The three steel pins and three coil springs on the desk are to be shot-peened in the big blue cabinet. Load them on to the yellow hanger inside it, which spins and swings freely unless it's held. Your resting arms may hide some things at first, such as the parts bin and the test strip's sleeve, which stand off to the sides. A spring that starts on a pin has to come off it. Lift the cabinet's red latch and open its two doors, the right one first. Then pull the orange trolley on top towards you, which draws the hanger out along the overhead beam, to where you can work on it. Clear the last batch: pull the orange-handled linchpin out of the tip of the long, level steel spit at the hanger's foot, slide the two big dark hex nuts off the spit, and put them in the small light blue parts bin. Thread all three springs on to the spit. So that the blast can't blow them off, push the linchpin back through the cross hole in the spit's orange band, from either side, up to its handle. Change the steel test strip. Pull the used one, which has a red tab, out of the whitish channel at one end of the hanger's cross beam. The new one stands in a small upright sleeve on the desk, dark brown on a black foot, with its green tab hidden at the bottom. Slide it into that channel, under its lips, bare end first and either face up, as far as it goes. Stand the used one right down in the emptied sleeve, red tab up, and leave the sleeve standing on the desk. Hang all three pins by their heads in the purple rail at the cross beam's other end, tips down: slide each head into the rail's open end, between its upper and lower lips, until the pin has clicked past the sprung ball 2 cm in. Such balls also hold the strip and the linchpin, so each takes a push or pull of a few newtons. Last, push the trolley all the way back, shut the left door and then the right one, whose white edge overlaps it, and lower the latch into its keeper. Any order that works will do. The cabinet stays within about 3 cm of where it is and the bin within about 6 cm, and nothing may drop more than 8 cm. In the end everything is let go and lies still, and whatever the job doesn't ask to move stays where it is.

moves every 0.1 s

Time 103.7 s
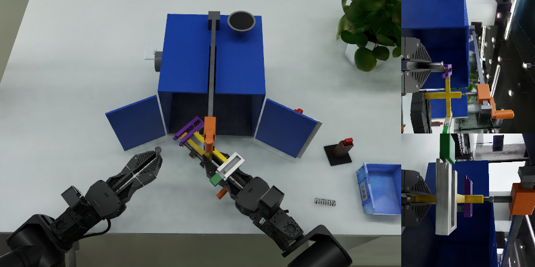C563 R505692332431505572572500569012e593676210 L479681327574489567567504426010e387650236

L534498514500497493490
L512496516
L504495506
L498498503
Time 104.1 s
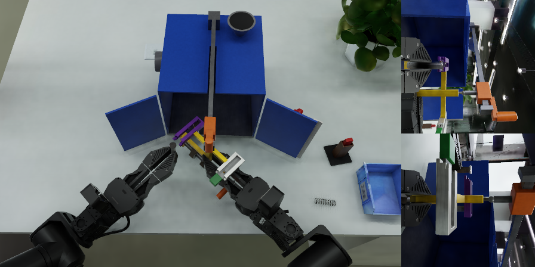C563 R505692332431505572572500569012e593676210 L485681330572486568569501428010e392655238

L498498502
L499497502
L499496501
L499496501
L500497501
L500497502
L499497501
L499497501
L499497501
L499497501
L499497501
L500497501
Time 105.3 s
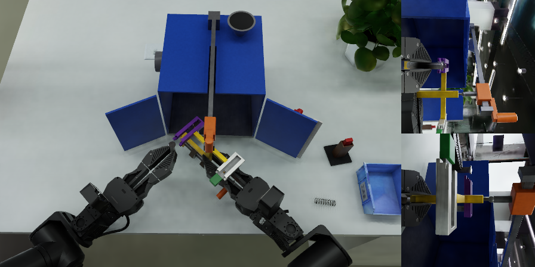C563 R505692332431505572572500569012e593676210 L485681331572486568569502428011e392655238

L500498501
hold
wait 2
L502500502501500499490
L504502504502500498490
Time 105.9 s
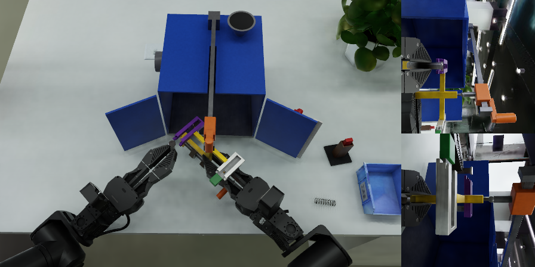C563 R505692332431505572572500569012e593676210 L485681331572484568569502428011e393655239

L504503504
L504503504
L504501505
L504500505
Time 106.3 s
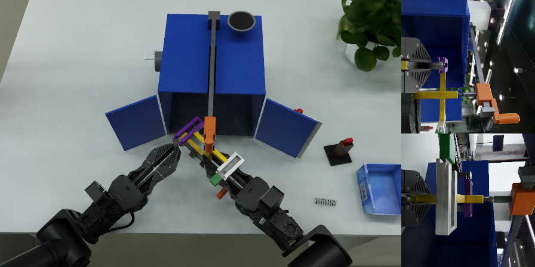C563 R505692332431505572572500569012e593676210 L487681333572483568569502428011e396657240

L501501503
L501503502
L501504501
L501503500
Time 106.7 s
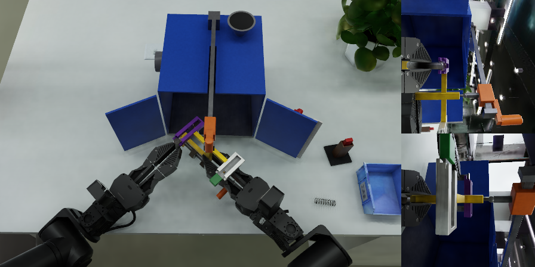C563 R505692332431505572572500569012e593676210 L488682333572483568569502428011e397658240

L502502502
L504501504
L503501503
L503501504
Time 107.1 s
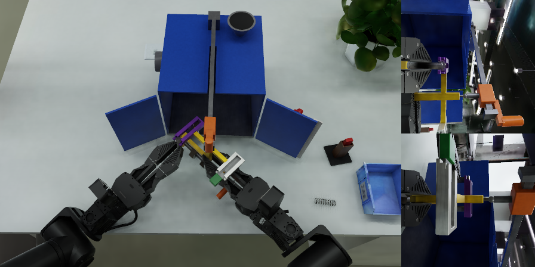C563 R505692332431505572572500569012e593676210 L489682334571483568569502428011e398659241

L505500505
L504500504
L504500504
L505501505
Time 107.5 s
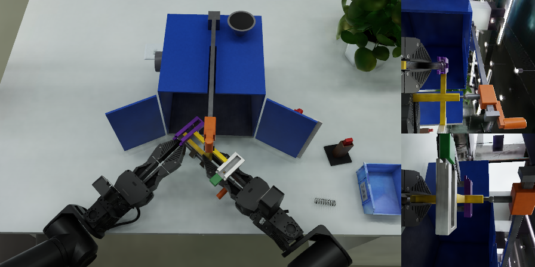C563 R505692332431505572572500569012e593676210 L490682336571483568569502428011e399659242

L504500505
L504500505
L505500505
L504500504
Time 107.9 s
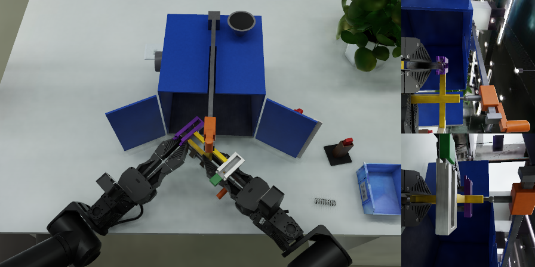C563 R505692332431505572572500569012e593676210 L492682338571483568569502428011e400660243

L504500504
L505501505
L504500504
L504500504
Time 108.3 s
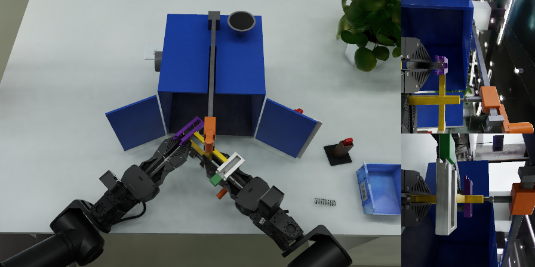C563 R505692332431505572572500569012e593676210 L494682339571483568569502428011e402660244

L505500505
L504500505
L504501504
L504501505
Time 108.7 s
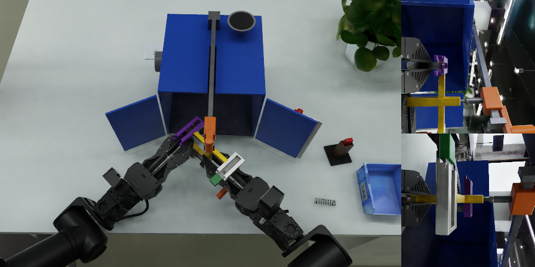C563 R505692332431505572572500569012e593676210 L495682341571483568569502428011e403661245

L504500504
L502500502
hold
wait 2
L500500501500500500516
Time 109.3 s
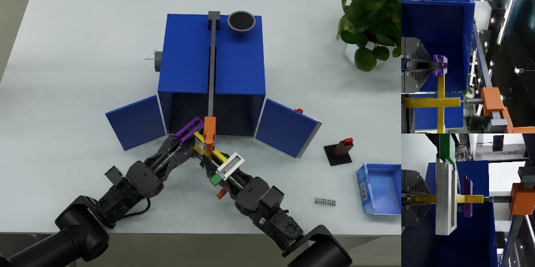C563 R505692332431505572572500569012e593676210 L496682341571483568569502428011e404661246

L500500500500500500516
L500500500500500500514
L500501500500500500506
hold
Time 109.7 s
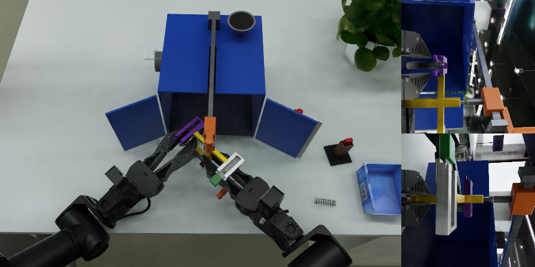C563 R505692332431505572572500569012e593676210 L496682341571483568569502428025e404661245

hold
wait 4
L485500485
L470501470
L463504463
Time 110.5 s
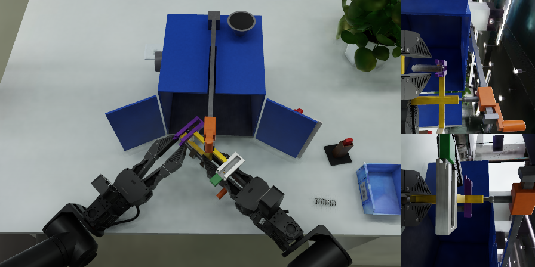C563 R505692332431505572572500569012e593676210 L488682335571483568569502428025e397658241

L467504461
L464517483494501512515
L461531504490502525515
L455526514489500527512
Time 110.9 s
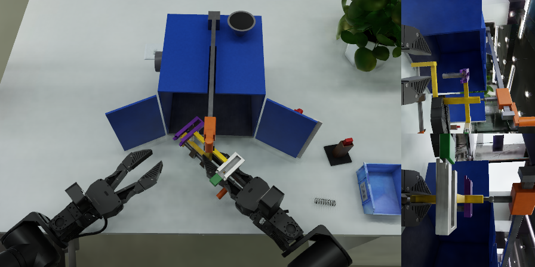C563 R505692332431505572572500569012e593676210 L472691331573506568567511427037e385646234

L455523511489499525505
L454522507488498522500
L452519507488497520500
L450516505488496518500
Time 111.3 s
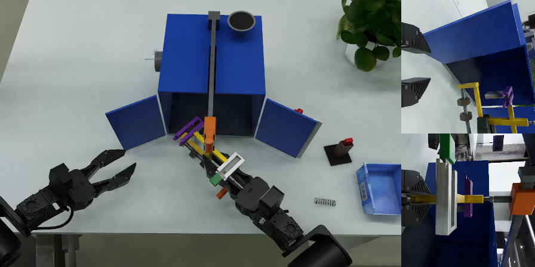C563 R505692332431505572572500569012e593676210 L452701334564540566564519426040e376632230

L448513506488495517500
L447510503487494515500
L448507502488493514500
L447506500488492513500
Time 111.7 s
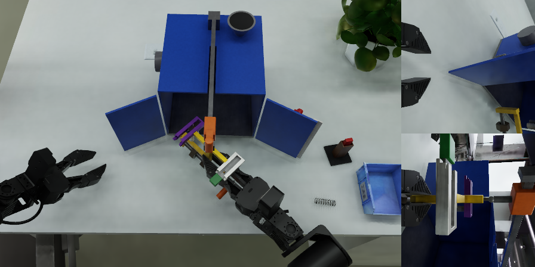C563 R505692332431505572572500569012e593676210 L430707335546565561567520428040e373624226

L447505497487491512500
L445502495487490511500
L446500494487489509500
L446499491487488508500
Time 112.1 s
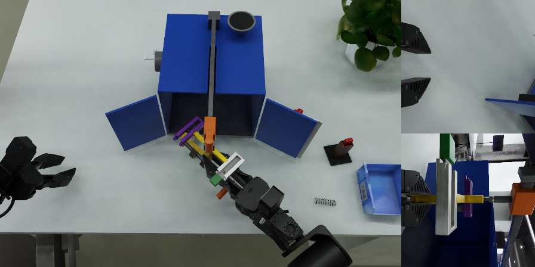C563 R505692332431505572572500569012e593676210 L408710332526582551574517435040e372619225

L445498489487487508500
L446496487487486506500
L447494485487486505500
L448493482487485504500
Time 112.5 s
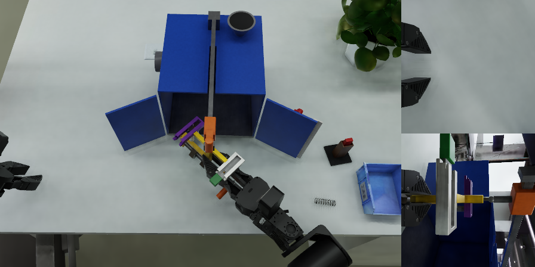C563 R505692332431505572572500569012e593676210 L385709325510593537584512447040e372618226

L449493480487483503500
L451492477486482501500
L453491475486481499500
L454489473487479498500
